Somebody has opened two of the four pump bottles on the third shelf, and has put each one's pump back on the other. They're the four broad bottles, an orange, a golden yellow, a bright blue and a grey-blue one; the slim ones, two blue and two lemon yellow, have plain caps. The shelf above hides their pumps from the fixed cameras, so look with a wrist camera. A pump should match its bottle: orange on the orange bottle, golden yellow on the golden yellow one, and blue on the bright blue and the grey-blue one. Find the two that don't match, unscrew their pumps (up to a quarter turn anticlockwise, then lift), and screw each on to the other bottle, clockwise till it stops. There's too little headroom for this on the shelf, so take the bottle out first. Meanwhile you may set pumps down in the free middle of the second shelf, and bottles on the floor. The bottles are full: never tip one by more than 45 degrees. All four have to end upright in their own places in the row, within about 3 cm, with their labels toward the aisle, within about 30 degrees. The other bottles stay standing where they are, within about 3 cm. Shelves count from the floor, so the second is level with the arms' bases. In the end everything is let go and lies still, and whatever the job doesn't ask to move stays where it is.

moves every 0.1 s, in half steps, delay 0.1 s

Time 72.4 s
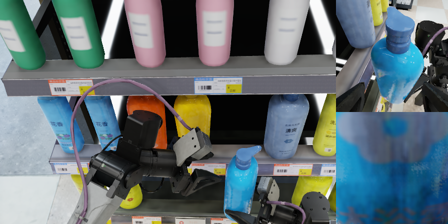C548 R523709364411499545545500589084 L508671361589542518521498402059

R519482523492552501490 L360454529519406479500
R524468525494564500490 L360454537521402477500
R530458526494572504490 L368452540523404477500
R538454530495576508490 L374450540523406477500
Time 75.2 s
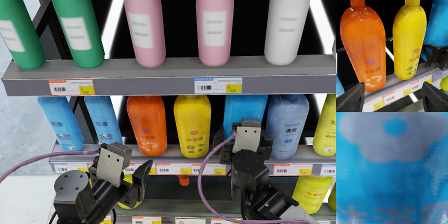C548 R530682398509499600600505491084 L471662364549517586587500451059

R498506500516496503490
R498506498512496503490
R496568500487496485490
R494632504460496466490
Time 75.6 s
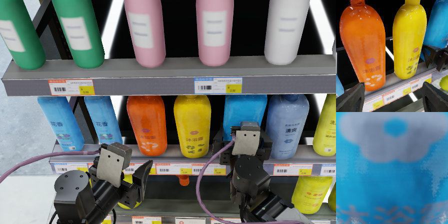C548 R530683398509495599600505491084 L471663364549518586587500451059

R494630504460496468490
R494610502466496472490
R498580498477496481490
R498580498477496481490
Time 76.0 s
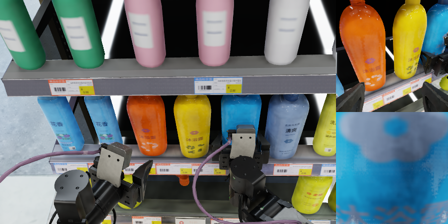C548 R530689399509502600600498491084 L471663364549518586587500451059

R496580496477496481490
R496580496477494481490
R496544498489496491490
R496506498502496500490
R496506500
R496506500
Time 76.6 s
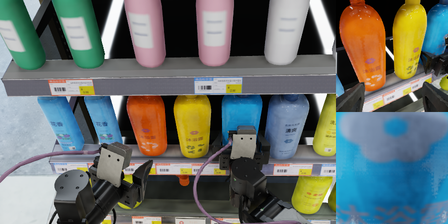C548 R530689399509500600600499491084 L471663364549518586587500451059

R496508500
R496508500
R496508500
R496508500
R496508500
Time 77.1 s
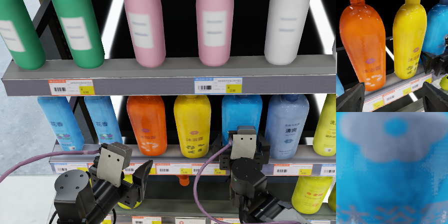C548 R530689399508500600600499492084 L471663364549518586587500451059

R496508500
R496506498
R496508498
R496506498
R496506500
R498506500
R498506500
R498506500
R496506500
R498506500
R498506500
R498506500
R500506500
R500506500
